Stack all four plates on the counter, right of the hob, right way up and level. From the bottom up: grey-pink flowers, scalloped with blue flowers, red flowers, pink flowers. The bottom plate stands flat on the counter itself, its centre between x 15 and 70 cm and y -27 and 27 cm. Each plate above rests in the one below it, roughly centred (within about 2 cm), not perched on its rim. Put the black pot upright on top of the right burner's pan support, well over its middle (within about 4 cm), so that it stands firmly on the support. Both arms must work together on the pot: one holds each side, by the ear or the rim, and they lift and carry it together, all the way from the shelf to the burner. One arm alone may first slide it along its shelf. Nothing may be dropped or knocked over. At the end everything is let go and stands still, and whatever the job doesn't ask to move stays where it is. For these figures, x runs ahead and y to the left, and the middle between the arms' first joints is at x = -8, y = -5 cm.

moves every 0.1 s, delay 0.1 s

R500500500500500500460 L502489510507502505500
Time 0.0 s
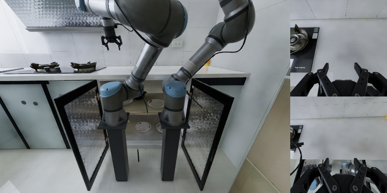C522 R522458456497589546600502501088 L434496484500588547600499501087

R499500500500500500460 L504478520513504510500
R499501500500500500460 L507468529519506514500
R499501500500500500460 L507465530520506515500
R491499490497499495467 L508461531522506515500
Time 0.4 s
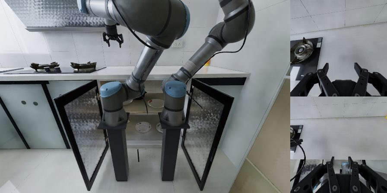C522 R522458456498589546600502501044 L435486492490576564599515497087

R484496480494499491476 L509458532524507515500
R473488463490499485491 L509456534525507515500
R470484454489500482500 L509454535525507515500
R466474446489501483500 L508453536525507515500
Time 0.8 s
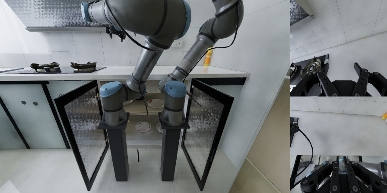C522 R514454444512592537599486503020 L438470505484551585593536496087

R468469445490502485500 L507453536526507515500
R469462444489503492500 L506453537527508514500
R470461445489504497500 L504453538527508514500
R470460446487504505500 L501453539528508514500
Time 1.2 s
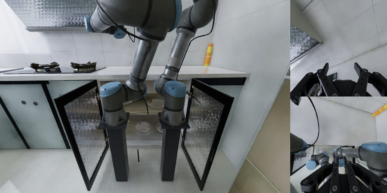C522 R503442424525594524597474502020 L440452518486517598584554503087

R470459446486504509500 L499454540529508514500
R472459447483503515500 L493455542530510516500
R472458447482503517500 L488458544530511517500
R473459450481503519500 L473465544531514523500
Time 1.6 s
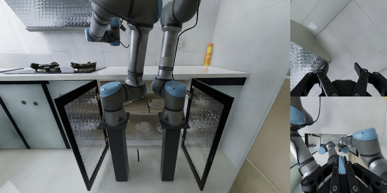C522 R494427405510599503599490502020 L437436533498478598572567516087

R473459451481502519500 L464471542532516527500
R475466454481498519500 L468474518527513530500
R476471454482494519500 L482472494523509527500
R477479456483492518500 L497466470518504525500
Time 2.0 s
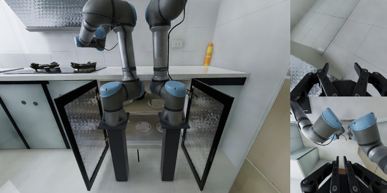C522 R485413387487597479599514503020 L427425541527451583550581532087

R478483456483492518500 L501463464517502524500
R480491458484491517500 L508460459515500524500
R481495458484491517500 L511458458515499524500
R482503459484491517500 L514458460515499525500
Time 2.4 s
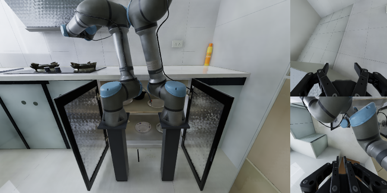C522 R478409372470585457593537508020 L429411527544446572524584548087

R483506459483492517500 L515459462515499525500
R485512459483492518500 L515461465515499525500
R486515458483491518500 L514463467515499524500
R488521458482491518500 L515466469515499524500
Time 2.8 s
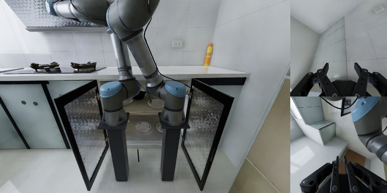C522 R473412357459565436581558506020 L435396514560451563497577563087

R489525458482490518500 L516469470515499524500
R493531458481490519500 L517474472514499524500
R495534458481490520500 L518476472514499525500
R501540458479489520500 L520481473513500524500
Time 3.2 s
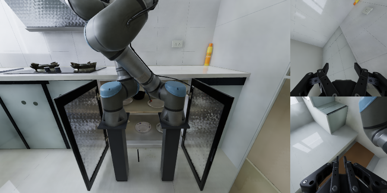C522 R470423342456537418565576499020 L442385503573461556475561575087

R504545459479489520500 L520485473513500523500
R512553460479487519500 L522492474512500522500
R517556460479487519500 L523495473512500522500
R523560464480486516500 L525500474511501521500
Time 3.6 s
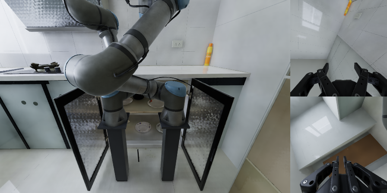C522 R474440327465502406546587485020 L450381494583476551460539583087

R525561468481487515500 L526502475511501520500
R525562474484488512500 L529511474511502519500
R525562477484490511500 L532517473510502519500
R527562482487490508500 L534524472510502519500
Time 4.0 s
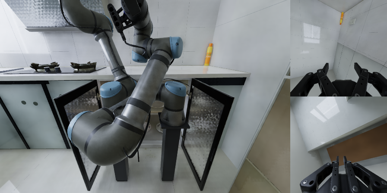C522 R483462317481475405535589470020 L461384484588492547455516588087

R529562486488490506500 L533526473509501517500
R529563492492490506500 L531529474509502515500
R529563497495490506500 L531531474508501514500
R522561505499492507500 L529533476507501513500
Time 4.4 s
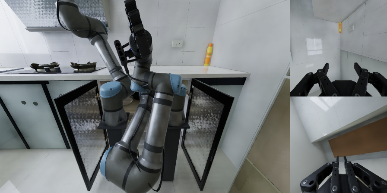C522 R494485314496463407532587463020 L473395475589505545455497589087

R516558510501494508500 L527532478506500512500
R509547511502497507500 L523531481505500510500
R507537509502497505500 L522531483505500509500
R504518505 L513520490503500505500
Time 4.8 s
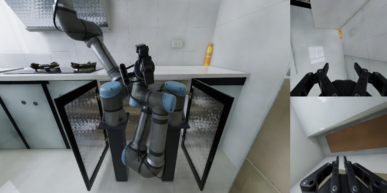C522 R499503317505464407526590466020 L483406468588514546456484588087

R501508502 L505509496
L499500500
hold
hold
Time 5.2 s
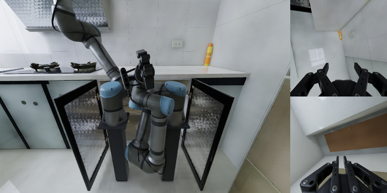C522 R499505318506464407526591467020 L484408467587515546457483588087

hold
R488503505501504499500 L500505496501498502500
R477507510502508498500 L501509492501497504500
R460510523502515497500 L503520488502494509500
R452510531502519497500 L505527487501492512500
R446505545501523497500 L506538491500489514500
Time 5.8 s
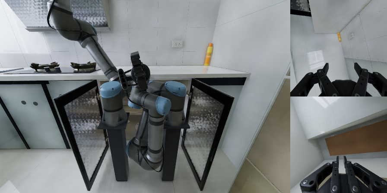C522 R487508324490466406523591465020 L485414463583522552453477585087

R448501551500524497500 L506543496498489514500
R458494556498523499500 L505550504496489514500
R468489555497521501500 L503553509494489514500
R479483555496520504500 L499552514493490512500
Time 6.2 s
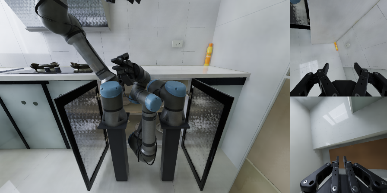C522 R470506343463466414514590458020 L486431463569538561446472579087

R484481554496519505500 L496549516492490510500
R489480557497520506500 L493542516493492507500
R491481560498521506500 L492538516493493506500
R491487566500524504500 L493529511494495504500
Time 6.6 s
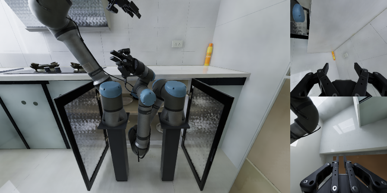C522 R465499364445459427496588453020 L484447469558551564440473576087

R490494569500526503500 L495522508495496503500
R489504572502528501500 L497511504497498501500
R490511572503528501500 L499505502
R504509549503518509500
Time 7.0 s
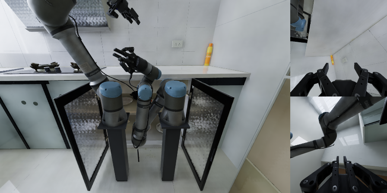C522 R460499389425458449478589459020 L482453471555555563438476575087

R517502525503508518500
R529500505504501525500
R532502503505501526500
R533508501506500525500
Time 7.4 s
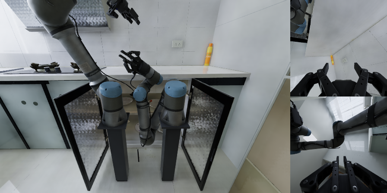C522 R469500396435441452452581465020 L482453471555555563438476575087

R532512501507500525500
R529522499510501524500
R527529498512502525500
R521537498514503523500
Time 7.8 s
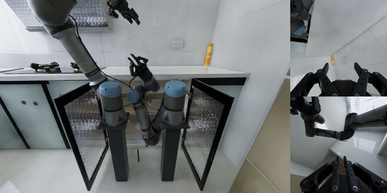C522 R480506396456429445428564474020 L482453471555555563438476575087

R517541499515503521500
R511543500515503519500
R508543500514503518500
R505543501512502518500
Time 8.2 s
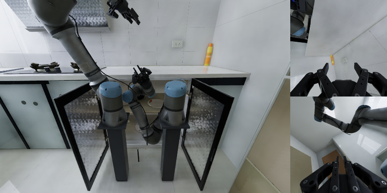C522 R486521395473430434412546487020 L482453471555555563438476575087

R503544501511502518500
R502544504508501520500
R501544506507501521500
R501542512502499524500
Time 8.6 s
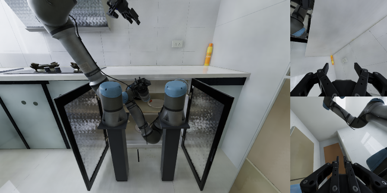C522 R487537397489433427403524492020 L482453471555555563438476575087

R500540517499498525500
R502534524494496526500
R502531528491495525500
R506532533487493526500
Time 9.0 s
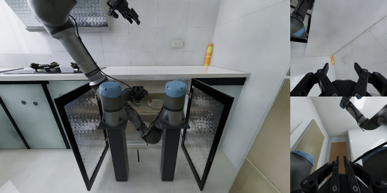C522 R487550404514429431401492488020 L482453471555555563438476575087

R508536536484492526500
R511544536483492525500
R511549534483492524500
R510545525488494518500
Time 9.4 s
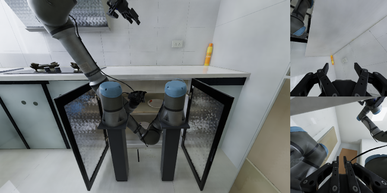C522 R490565417544426449411458484020 L482453471555555563438476575087

R508536517491495513500
R504519507496498506500
R501508503498499502500
hold
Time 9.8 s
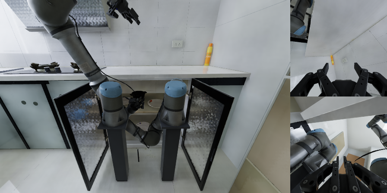C522 R492574421554428457417447484020 L482453471555555563438476575087

hold
hold
hold
R503513503499500505500
R506526505498499509500
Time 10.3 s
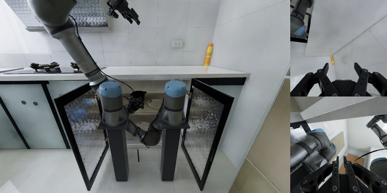C522 R492575422555428457417446484020 L482453471555555563438476575087

R509542508497499515500
R509548508497499516500
R508552507498499517500
R506552505499499516500
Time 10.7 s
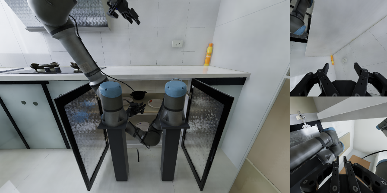C522 R495591425568438460429431486020 L482453471555555563438476575087

R504551503500500516500
R502551503501501516500
R500550502502500515500
R499549502502500515500
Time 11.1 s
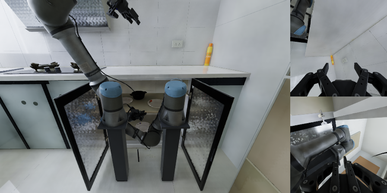C522 R496610426579453460444418486020 L482453471555555563438476575087

R497547501502499514500
R496546501502500514500
R495544502503499513500
R495543502503499512500
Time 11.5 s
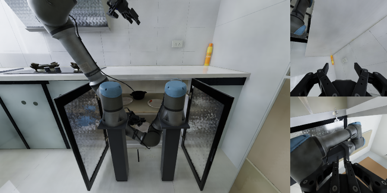C522 R495627426586469459460410483020 L482453471555555563438476575087

R494541503503499511500
R493540502503499511500
R493539503503499511500
R494539503503499510500
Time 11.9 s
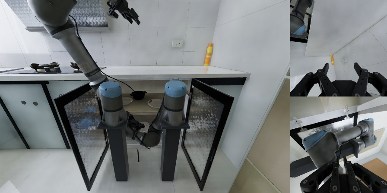C522 R493642427590483459473406480020 L482453471555555563438476575087

R494539503502500509500
R493539503502500509500
R492538504503499509500
R492538504503499509500
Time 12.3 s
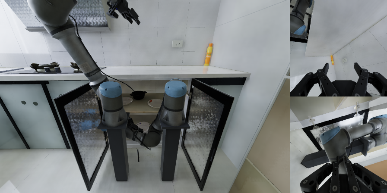C522 R490656428591495459484404477020 L482453471555555563438476575087

R492538505503499509500
R491538504503500508500
R491535504503499507500
R492531504502499505500
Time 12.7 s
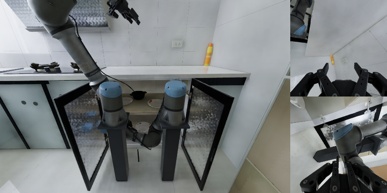C522 R487669429592506460494404473020 L482453471555555563438476575087

R494528503501499504500
R496528503
R500526503500502500500
R504525504499504497500
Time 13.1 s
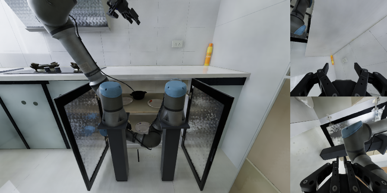C522 R485679430591509461497404472020 L482453471555555563438476575087

R509517507499509495500
R511511509498511494500
R511501513498514494500
R509497515497514494500
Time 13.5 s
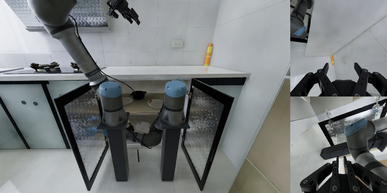C522 R489684433586502449487404475020 L482453471555555563438476575087

R513487521491514496500
R516481524485512499500
R522472526474506505500
R525467525468501510500
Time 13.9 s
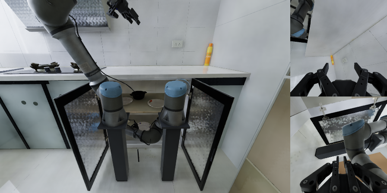C522 R495678441577489438482402495020 L482453471555555563438476575087

R526463526463499513500
R525462527462500512500
R521463528460500509500
R519464529460500508500
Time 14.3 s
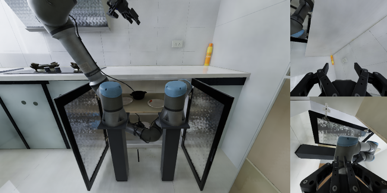C522 R504664451580471448495409542020 L482453471555555563438476575087

R516467530460501505500
R514469531460502504500
R508481520474501502500
R503492509489501501500
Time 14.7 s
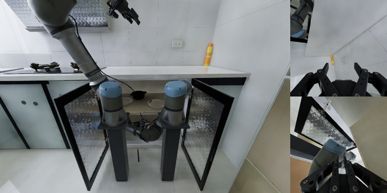C522 R509653462581453465499439579020 L482453471555555563438476575087

hold
hold
hold
R502491513485501500500
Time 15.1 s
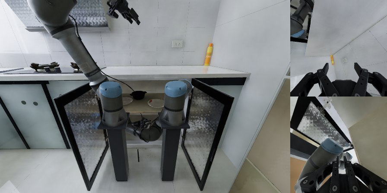C522 R509653462581453465499439579020 L482453471555555563438476575087

R504483526471502499500
R503479536459503496500
R501483537460504495500
R497488537460505493500
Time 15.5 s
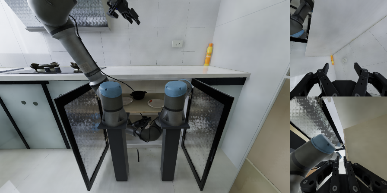C522 R510647472578439485500477597020 L482453471555555563438476575087

R496491538461505491500
R492495539461506489500
R492498540461506488500
R490502541461508487500
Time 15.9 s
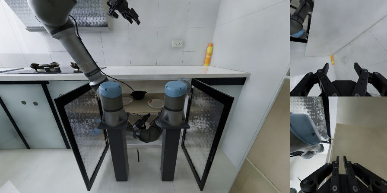C522 R507645486568428513508525596020 L482453471555555563438476575087

R489504541462508487500
R488509541463509485500
R488511541464509485500
R488515539464510483500
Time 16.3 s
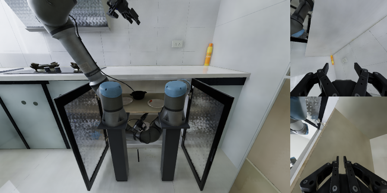C522 R503647500559428537524559577020 L482453471555555563438476575087

R488517538464510482500
R487521536465510480500
R488524535466510480500
R489526531466510479500
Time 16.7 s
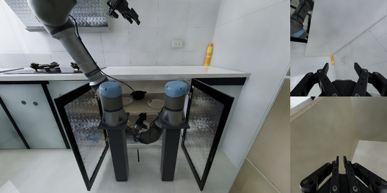C522 R498654515547438563552577537020 L482453471555555563438476575087

R489527529466510479500
R491529526467510478500
R493531524467510478500
R494529520469509478500
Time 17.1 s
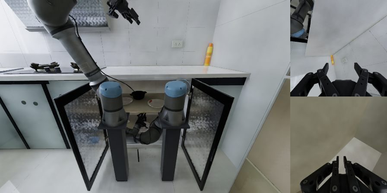C522 R494665525542456580575566497020 L482453471555555563438476575087

R495529517470509478500
R498529512471509478500
R499529510470509478500
R499526505470508478500
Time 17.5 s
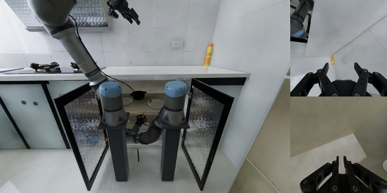C522 R493675530542476588588536468020 L482453471555555563438476575087

R501526502470508478500
R503528495465509474500
R505530490460511471500
R505524483460510472500
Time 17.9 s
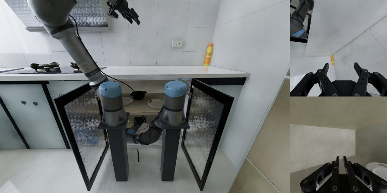C522 R494685530548500588587488452020 L482453471555555563438476575087

R506518479465509476500
R505511474468507479500
R507509471469508479500
R508506466469508479500
